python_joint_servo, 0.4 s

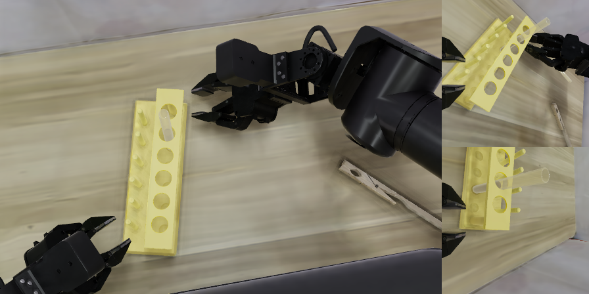R joints -27 -22 61 -63 -11 3 40, 421 10 50, 10 75 -65, 99 -13 0, 29. L joints 38 45 -15 -122 -5 18 -25, 243 157 101, 40 -58 -71, -89 -42 -15, 29. Camera 161 23 941, 21 -3 -98, -15 -99 0
right.servo_j([-0.464, -0.379, 1.060, -1.092, -0.185, 0.060, 0.694])
right.gripper.move(0.029)
left.servo_j([0.670, 0.789, -0.270, -2.125, -0.085, 0.317, -0.445])
left.gripper.move(0.029)

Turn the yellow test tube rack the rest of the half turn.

right.servo_j([-0.341, -0.475, 1.040, -1.336, -0.208, 0.173, 0.558])
right.gripper.move(0.030)
left.servo_j([0.425, 0.895, -0.366, -2.072, -0.186, 0.263, -0.655])
left.gripper.move(0.058)
